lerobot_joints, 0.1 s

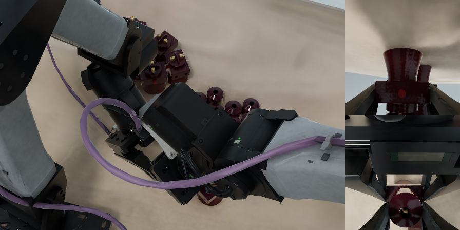R joints 69 82 41 -23 5 8, 124 61 84, 24 39 -89, 86 -50 1, 28. L joints -14 97 36 -46 44 -67, 132 74 44, -38 -62 -68, 86 -51 -1, 47. Camera -117 2 711, 45 12 -89, 25 -97 0
{"right_j1.pos": 69.3, "right_j2.pos": 81.7, "right_j3.pos": 41.2, "right_j4.pos": -22.8, "right_j5.pos": 4.9, "right_j6.pos": 8.4, "right_grip.pos": 32, "left_j1.pos": -14.5, "left_j2.pos": 97.1, "left_j3.pos": 36.2, "left_j4.pos": -46.3, "left_j5.pos": 44.5, "left_j6.pos": -67.1, "left_grip.pos": 52}

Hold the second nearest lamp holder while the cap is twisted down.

{"right_j1.pos": 72.9, "right_j2.pos": 85.9, "right_j3.pos": 43.1, "right_j4.pos": -24.2, "right_j5.pos": 12.5, "right_j6.pos": 26.1, "right_grip.pos": 0, "left_j1.pos": -14.8, "left_j2.pos": 97.9, "left_j3.pos": 36.0, "left_j4.pos": -44.6, "left_j5.pos": 41.6, "left_j6.pos": -68.0, "left_grip.pos": 2}
